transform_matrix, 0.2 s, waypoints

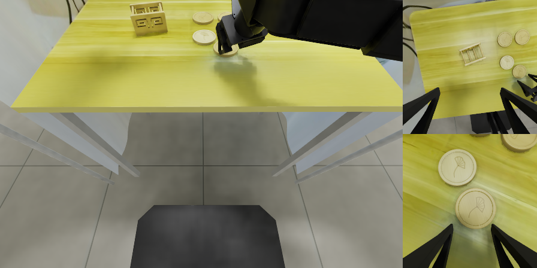R 658 -59 31, 45 20 -87, 41 -91 0, 62. L 741 221 272, 31 -5 -95, -13 -99 1, 99. Base. Camera 217 25 310, 49 0 -87, 0 -100 0
right matrix: 0.791 0.410 0.453 0.658 0.358 -0.912 0.201 -0.059 0.496 0.003 -0.868 0.031; gripper: 0.062
left matrix: 0.941 -0.131 0.313 0.741 -0.122 -0.991 -0.047 0.221 0.316 0.006 -0.949 0.272; gripper: 0.099
base: 0.000 0.000 0.000

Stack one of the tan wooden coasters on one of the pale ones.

right matrix: 0.781 0.411 0.470 0.662 0.364 -0.911 0.191 -0.060 0.507 0.022 -0.862 0.036; gripper: 0.063
left matrix: 0.941 -0.131 0.313 0.741 -0.122 -0.991 -0.048 0.221 0.316 0.007 -0.949 0.272
base: 0.000 0.000 0.001
